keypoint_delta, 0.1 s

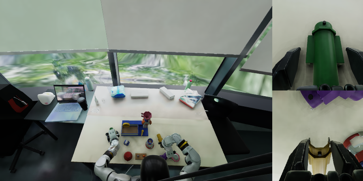R 212 964 354, -5 98 17, -97 -1 -24, 29. L -198 1005 472, -32 50 80, 92 -1 38, 64. Camera 1016, 0 71 70, 100 0 0

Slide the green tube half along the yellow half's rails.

R500500500472500493528501507 L499502499496501498504500502
